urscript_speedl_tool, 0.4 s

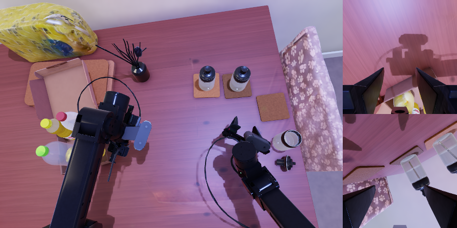R 162 763 157, 12 49 86, -82 -44 36, 79. L -218 680 110, 1 100 3, -31 3 -95, 50. Camera 851, -12 96 25, 99 12 0

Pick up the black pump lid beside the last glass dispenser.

speedl(in_tool([-0.026, -0.087, -0.074, 0.24, 0.20, 0.40]), a=5) # right
rq_move(26) # right
speedl(in_tool([0.000, 0.000, 0.000, 0.00, 0.00, 0.00]), a=5) # left
rq_move(111) # left
